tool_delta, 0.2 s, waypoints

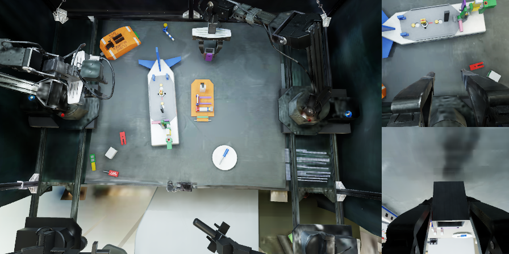R 77 916 477, -4 91 -41, 100 3 -4, 40. L -277 705 252, 48 88 -2, -3 0 -100, 36. Camera 963, 0 98 18, 100 0 0

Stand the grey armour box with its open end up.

R504501499500500501460 L500500500500500500501
